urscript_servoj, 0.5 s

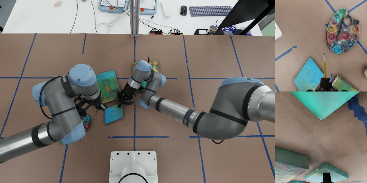R joints 32 -21 20 -17 155 130, 388 90 26, -57 49 -66, -65 -76 -1, 0. L joints -32 -121 -111 -72 -115 -209, 354 196 142, -12 10 -99, 58 81 1, 5. Camera 194 -4 829, 34 -2 -94, -1 -100 2
servoj([0.5671, -0.3672, 0.3517, -0.2988, 2.7111, 2.2648]) # right
rq_move(255) # right
servoj([-0.5574, -2.1128, -1.9331, -1.2633, -2.0147, -3.6489]) # left
rq_move(241) # left

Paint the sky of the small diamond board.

servoj([0.5634, -0.3720, 0.3532, -0.3041, 2.7049, 2.2644]) # right
rq_move(254) # right
servoj([-0.5369, -2.1429, -1.9201, -1.2786, -2.0065, -3.7112]) # left
rq_move(255) # left
